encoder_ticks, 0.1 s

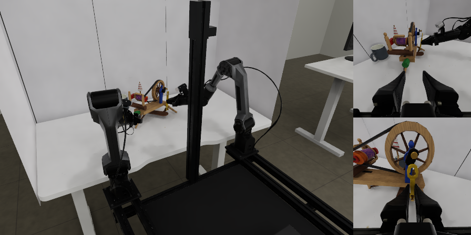R joints 18 105 -40 -25 -48 14, 414 -111 96, 78 56 -27, 57 -82 -5, 9. L joints -11 73 -20 61 -41 -35, 280 138 126, 63 -68 -37, -73 -68 -1, 41. Camera -711 420 705, 77 -40 -50, -46 -89 0
2252,3244,1598,1768,1504,2209,9,1922,2876,1825,2741,1578,1645,41

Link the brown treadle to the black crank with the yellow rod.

2241,3221,1603,1747,1485,2250,0,1922,2876,1825,2741,1578,1645,42
